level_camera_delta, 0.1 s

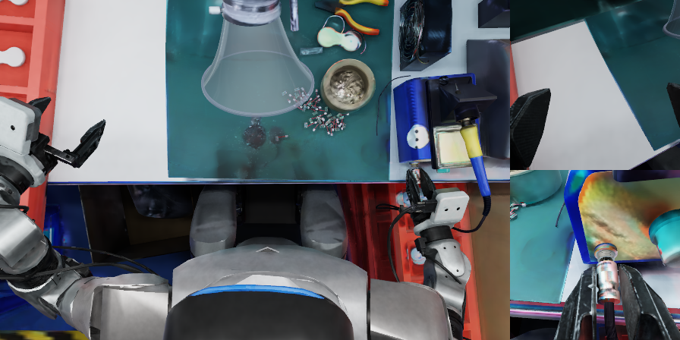R 277 711 -9, -12 45 89, 99 10 9, 15. L -270 531 76, 34 61 71, 92 -4 -40, 82. Camera 734, -3 100 0, 100 3 0

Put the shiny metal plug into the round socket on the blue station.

R498500506500500500485 L500500500
